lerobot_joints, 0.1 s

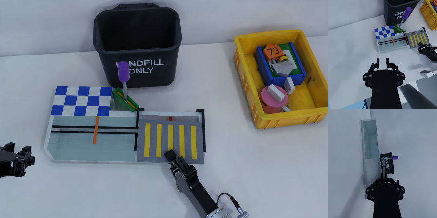R joints 49 43 -102 -96 -14 29 -45, 483 -45 77, 86 51 4, 0 -8 100, 6. L joints -102 71 97 -126 -129 38 50, 451 213 207, 62 -16 -77, -25 -97 -1, 23. Camera 203 -19 744, 51 -2 -86, -4 -100 0
{"right_j1.pos": 49.0, "right_j2.pos": 43.1, "right_j3.pos": -102.3, "right_j4.pos": -95.8, "right_j5.pos": -14.4, "right_j6.pos": 28.6, "right_j7.pos": -45.2, "right_grip.pos": 9, "left_j1.pos": -102.2, "left_j2.pos": 71.2, "left_j3.pos": 97.2, "left_j4.pos": -125.8, "left_j5.pos": -128.7, "left_j6.pos": 38.4, "left_j7.pos": 50.2, "left_grip.pos": 33}

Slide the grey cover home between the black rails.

{"right_j1.pos": 49.0, "right_j2.pos": 43.1, "right_j3.pos": -102.3, "right_j4.pos": -95.8, "right_j5.pos": -14.4, "right_j6.pos": 28.5, "right_j7.pos": -45.2, "right_grip.pos": 0, "left_j1.pos": -102.2, "left_j2.pos": 71.2, "left_j3.pos": 97.2, "left_j4.pos": -125.8, "left_j5.pos": -128.7, "left_j6.pos": 38.4, "left_j7.pos": 50.2, "left_grip.pos": 34}
